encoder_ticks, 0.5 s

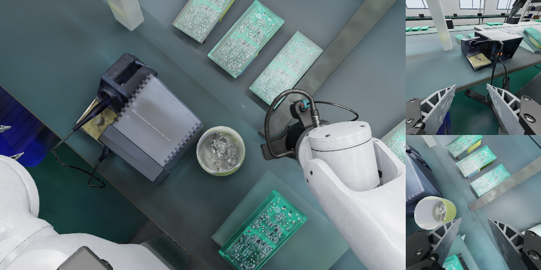R joints 14 -51 -29 -112 110 45 -17, 386 -24 161, 19 28 -94, 84 -55 1, 50. L joints 160 -95 -148 -104 -24 -20 -73, 22 382 81, 80 -26 -54, -32 -95 -1, 60. Camera 167 -5 967, 14 12 -98, 66 -75 0
2205,1467,1714,771,3300,2561,1854,50,3865,967,366,867,1774,1821,1218,60

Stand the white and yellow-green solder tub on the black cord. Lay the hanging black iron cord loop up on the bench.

2236,1388,1679,772,3320,2546,1869,47,3800,953,429,970,1855,1734,1250,56
